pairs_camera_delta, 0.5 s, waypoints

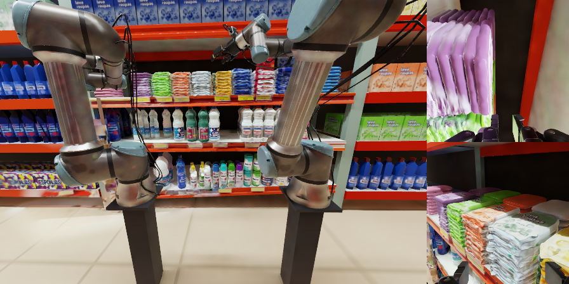R 19 -475 906, -67 18 72, 70 -19 69, 87. L -501 -469 970, 57 -22 79, -2 -97 -25, 20. Camera -49, -2 -97 -25

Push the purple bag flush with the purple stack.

R: position x=+0 y=+0 z=+0 rotation rx=-0.1 ry=+0.2 rz=+0.0 grip=+1 | L: position x=-2 y=-15 z=-44 rotation rx=-0.1 ry=-4.5 rz=-1.1 grip=+63
